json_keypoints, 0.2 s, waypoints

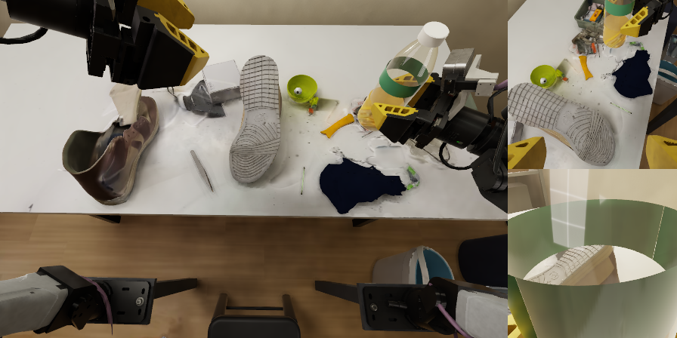R 331 -213 212, 57 82 -11, 82 -57 -2, 56. L 279 75 364, 27 -76 -59, -94 -35 2, 59. Camera 57 2 542, 39 1 -92, 2 -100 -1
{"right": {"points": [262.5, -310.7, 225.3, 299.5, -191.1, 213.1, 361.6, -234.4, 211.7]}, "left": {"points": [246.5, 166.4, 433.8, 241.9, 60.8, 364.6, 316.0, 88.5, 362.6]}}

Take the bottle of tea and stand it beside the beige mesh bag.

{"right": {"points": [254.3, -333.0, 220.0, 301.1, -217.6, 207.9, 356.1, -261.6, 206.2]}, "left": {"points": [246.6, 176.4, 433.3, 251.1, 70.8, 363.7, 323.9, 105.0, 362.9]}}
